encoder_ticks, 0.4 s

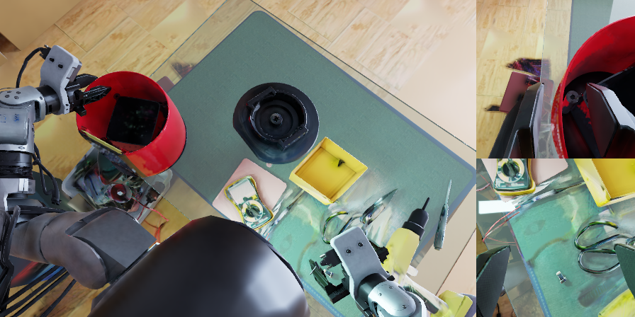R joints -55 -81 44 -38 61 49 26, 218 -101 168, 17 50 -85, 95 -32 0, 81. L joints 31 50 63 6 -36 35 -52, 134 453 179, 78 8 -63, 11 -99 1, 33. Camera 100 25 765, 20 19 -96, 70 -71 0
1423,1128,2550,1617,2739,2609,2341,81,2405,2616,2765,2113,1642,2451,1454,33

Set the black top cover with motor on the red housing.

1423,1128,2550,1617,2739,2609,2341,81,2498,2649,2914,2032,1579,2577,1428,34
